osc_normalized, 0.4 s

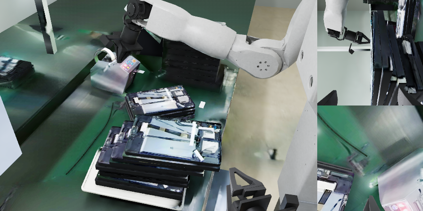R 684 -261 221, 37 5 -93, 71 -66 25, 0. L 276 217 226, 43 -90 -1, 0 1 -100, 59. Camera 360 687 788, 15 -77 -62, -98 -19 1

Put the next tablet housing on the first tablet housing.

[0.000, 0.000, 0.000, 0.000, 0.000, 0.000, 1.00, 0.002, 0.000, -0.006, -0.003, -0.006, 0.008, -0.30]
